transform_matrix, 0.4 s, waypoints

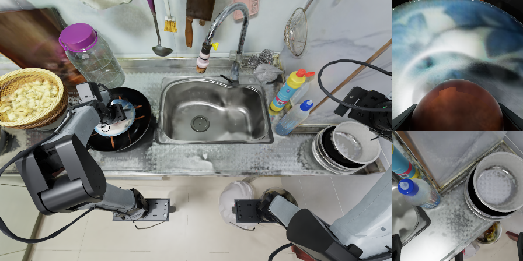R 216 -394 334, 45 -33 -83, -60 -80 0, 98. L 362 375 80, 44 17 -88, 38 -93 1, 63. Camera 4 8 709, 42 2 -91, 1 -100 -2
right matrix: 0.661 -0.600 0.451 0.216 -0.499 -0.800 -0.333 -0.394 0.561 -0.005 -0.828 0.334; gripper: 0.098
left matrix: 0.816 0.376 0.439 0.362 0.335 -0.927 0.169 0.375 0.471 0.009 -0.882 0.080; gripper: 0.063

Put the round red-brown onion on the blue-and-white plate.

right matrix: 0.663 -0.595 0.454 0.217 -0.496 -0.804 -0.329 -0.393 0.561 -0.007 -0.828 0.333
left matrix: 0.813 0.380 0.442 0.362 0.336 -0.925 0.179 0.381 0.477 0.003 -0.879 0.076; gripper: 0.057
